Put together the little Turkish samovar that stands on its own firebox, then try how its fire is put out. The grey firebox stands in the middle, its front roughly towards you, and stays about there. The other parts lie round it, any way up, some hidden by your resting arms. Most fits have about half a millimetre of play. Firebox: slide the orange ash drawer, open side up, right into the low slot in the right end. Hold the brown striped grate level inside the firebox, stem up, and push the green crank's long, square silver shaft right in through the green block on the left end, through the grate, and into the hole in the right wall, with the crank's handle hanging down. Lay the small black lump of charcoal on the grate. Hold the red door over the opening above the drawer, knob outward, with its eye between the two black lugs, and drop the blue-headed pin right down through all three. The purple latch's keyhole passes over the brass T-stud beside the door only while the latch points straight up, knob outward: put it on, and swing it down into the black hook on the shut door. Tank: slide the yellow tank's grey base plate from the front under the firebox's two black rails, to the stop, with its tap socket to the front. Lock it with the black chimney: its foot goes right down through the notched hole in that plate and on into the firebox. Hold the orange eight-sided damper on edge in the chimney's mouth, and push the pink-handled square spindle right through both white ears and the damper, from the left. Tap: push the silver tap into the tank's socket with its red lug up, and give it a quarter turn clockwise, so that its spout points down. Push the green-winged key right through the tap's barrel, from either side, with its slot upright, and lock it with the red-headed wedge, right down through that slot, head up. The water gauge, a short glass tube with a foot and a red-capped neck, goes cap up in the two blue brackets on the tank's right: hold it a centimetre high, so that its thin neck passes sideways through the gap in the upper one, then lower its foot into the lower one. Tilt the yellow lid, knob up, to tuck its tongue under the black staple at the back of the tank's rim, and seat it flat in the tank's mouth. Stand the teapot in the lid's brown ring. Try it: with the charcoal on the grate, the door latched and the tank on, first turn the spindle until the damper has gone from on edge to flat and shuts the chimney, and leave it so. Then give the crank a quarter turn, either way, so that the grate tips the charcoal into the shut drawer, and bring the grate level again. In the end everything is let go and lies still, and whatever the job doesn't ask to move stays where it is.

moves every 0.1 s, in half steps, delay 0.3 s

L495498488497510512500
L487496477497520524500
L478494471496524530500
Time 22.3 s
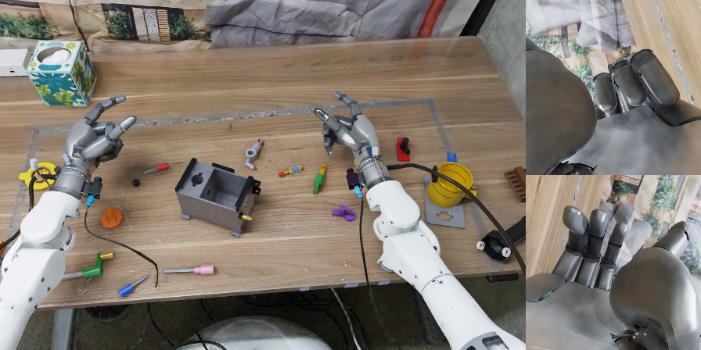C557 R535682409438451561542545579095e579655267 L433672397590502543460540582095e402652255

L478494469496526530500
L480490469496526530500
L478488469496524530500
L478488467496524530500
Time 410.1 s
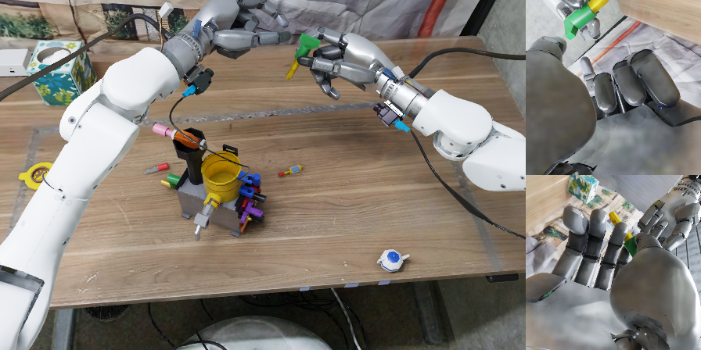C557 R518628393409459502494518598014e611596293 L511617395591542500493515599023e416643288

L520504499
L522506497
L512506499
L510504501
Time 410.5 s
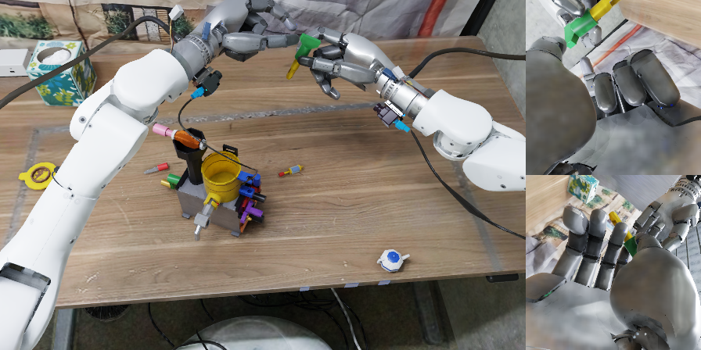C557 R518628393409459502495518598014e611596293 L515619394591542498495516598023e418643289

L512504501
L514504499
L512504499
L510502499
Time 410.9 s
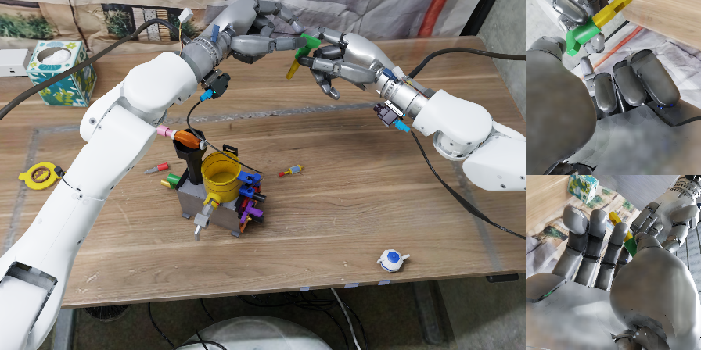C557 R518628393409459502495518598014e611596293 L518620394591542498495517598023e420643289

L506500500502500502476
L502500500502500502476
hold
hold
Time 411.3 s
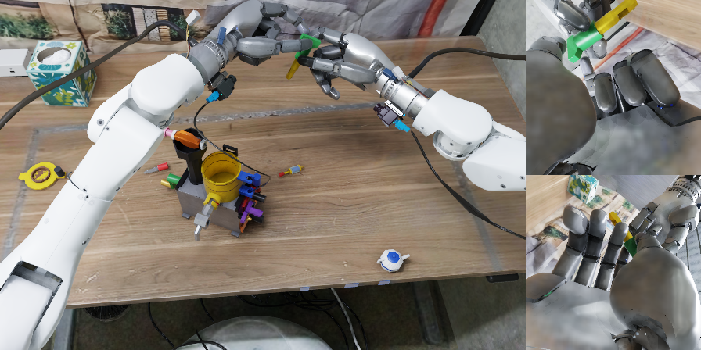C557 R518628393409459502495518598014e611596293 L520621394591542498495516599006e421643290

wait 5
R500500500500500500531
R500500500500500500531
R500500500500500500521
hold
hold
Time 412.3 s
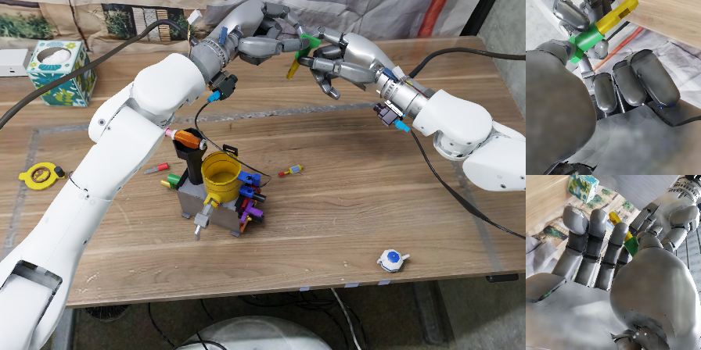C557 R518628393409459502495518598036e611596293 L520621394590543498495516599006e421643290

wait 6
R524504500
R548508501
R558512504500500494500
R554514501501500488500
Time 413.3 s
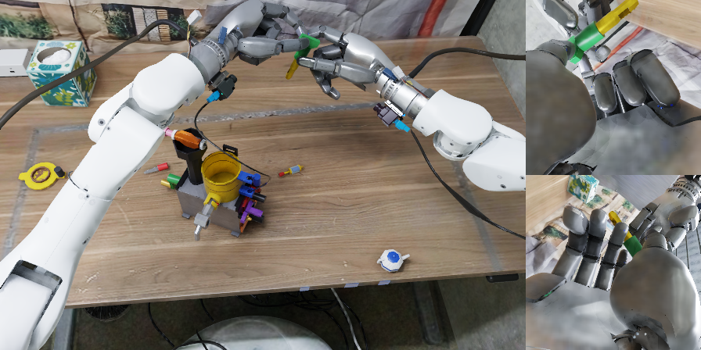C557 R519628392409459502494518598039e611596292 L520621394590543498495516599006e420643290

R536508494502496476500 L496514476505506512498
R527504492502494466500 L491528453510510527498
R519492491504492466500 L488538441514510533498
R515488491506492468500 L490536435514510531498
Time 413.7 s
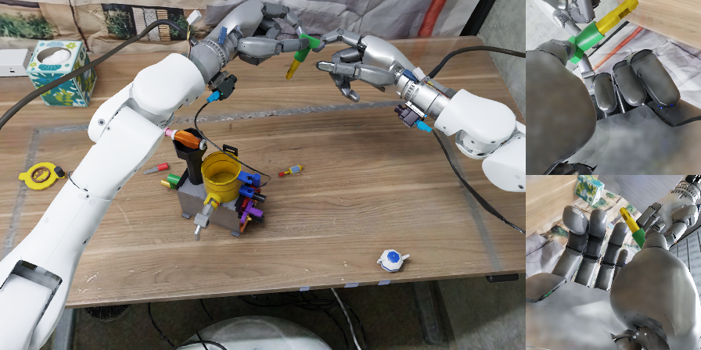C557 R528632391405467500493519598039e613594289 L519622393589545497496515599006e418643289

R510490493503494476500 L495530448509508523498
R510492493503494480500 L495534448507508520498
R509500489503494476500 L494540441509510523498
R509500491503494476500 L492544439507510522498
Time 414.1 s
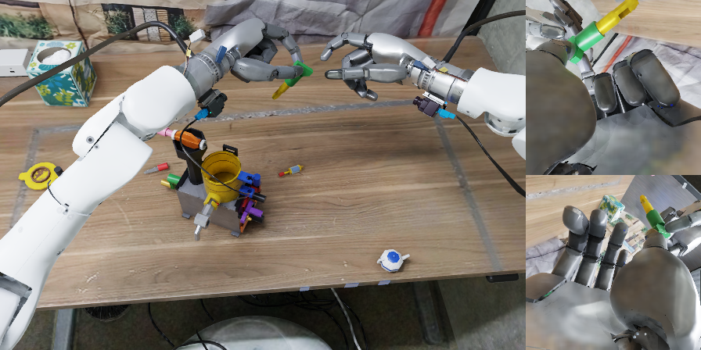C557 R531632389401489494492518598039e616588285 L517628382578562497499506600006e409641286

R507498490503492476500 L494546437507510522498
R507500488503492476500 L492546437507510522498
R507498488503492476500 L492548435507510522498
R504494494503496486500 L497532458503506514498
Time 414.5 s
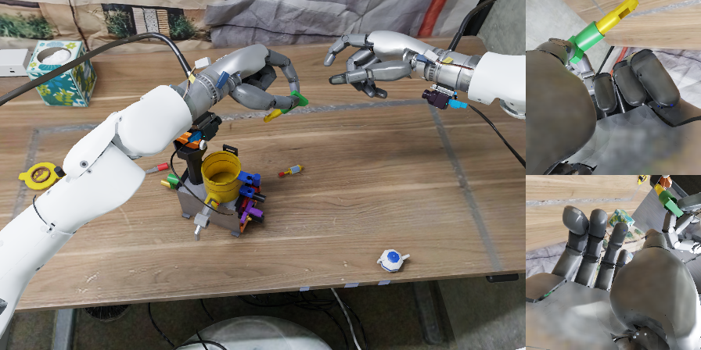C557 R533634387401507488490518598039e617585283 L515636372568574497505500600006e403639283

R504496494503496486500 L497534456503506514498
R507506488503494480500e500476498 L491542449505508520498
R505504488503492476500e498472500 L490554437505510522498
R501500492501494484500 L497534458503506514498
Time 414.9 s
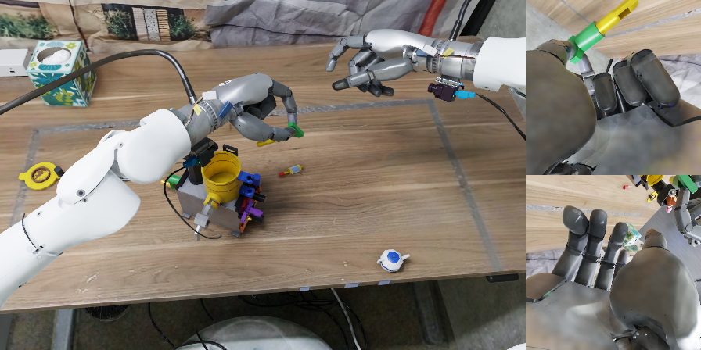C557 R534635385403520484488518598039e618582282 L514642362558581497509497600006e397637280

R499500490503494486500 L495534460503506514498
R503510486503492480500 L491544451505508518498
R503512484502490476500 L490554443505510522498
R502502492501494486500 L495536460501508514498
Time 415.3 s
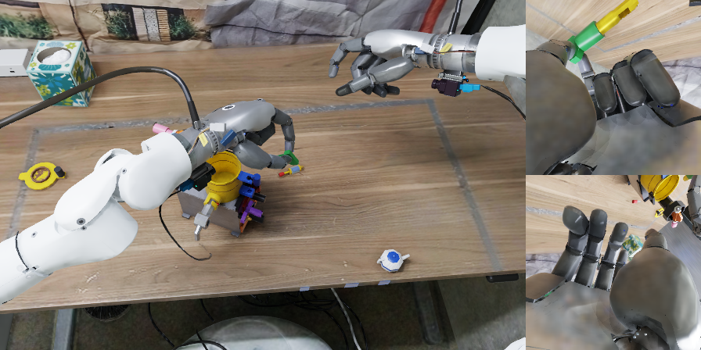C557 R535637383408533481486518597039e618579282 L512650353548588497514495599006e393635277

R499504490503494486500 L492536463501508514498
R503512486503492478500 L486546461505508520498
R501512482503488476500e494472506 L485558449505510522498
R499504490503492486500e494474506 L492538461501508514498
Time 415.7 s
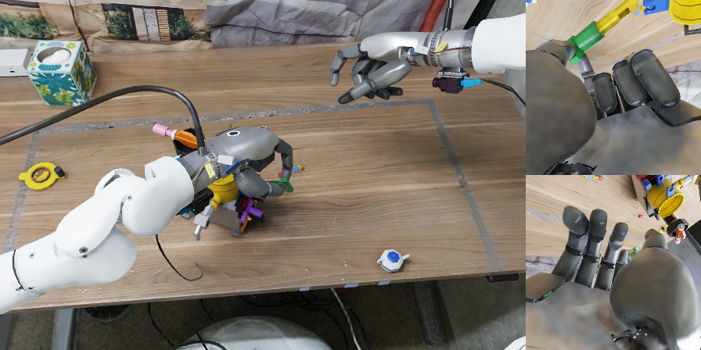C557 R536639381413544477484519597039e617577282 L511658346538592497520495598006e391633276

R501508488503492484500 L490542467501508516498
R505516486503490478500 L484550471507508520498
R501516482503488476500 L480562461505510522498
R501518482503488476500 L478568469502512524498
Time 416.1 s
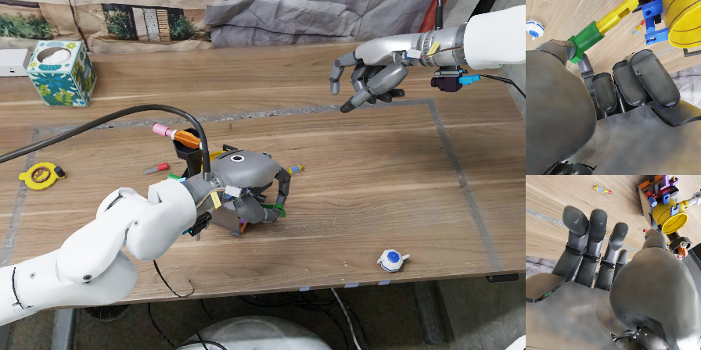C557 R537641378421555473481519596039e617573283 L508666339526597498525495597006e389632275

R503522478506488474500 L473570480502512526498
R503520480505488476500 L473562488502510524498
R503524478506486474500e489470509 L462540502501506516498
R507532476506482468500e487466513 L451522513501502508498
